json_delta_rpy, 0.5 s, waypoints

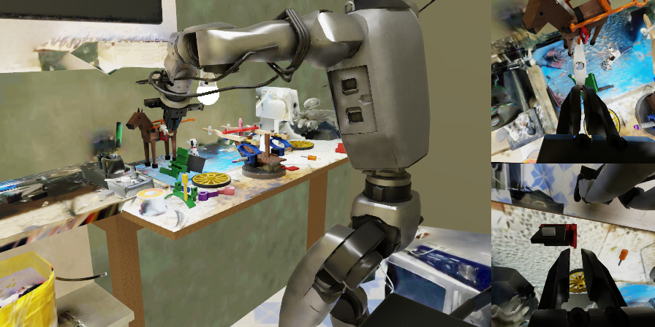R 168 -255 64, 0 4 -100, -19 98 4, 14. L 348 208 121, 55 -25 -79, -36 -93 4, 4. Camera -363 749 302, 64 -71 -29, -74 -67 0

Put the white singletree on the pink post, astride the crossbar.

{"right": {"position": {"x": 0.1, "y": 0.2, "z": -0.1}, "rotation": {"roll": 0.0, "pitch": 0.0, "yaw": 0.1}, "grip": 0.18}, "left": {"position": {"x": -2.6, "y": -18.0, "z": 26.5}, "rotation": {"roll": -1.5, "pitch": -2.9, "yaw": -8.2}, "grip": 0.00}}
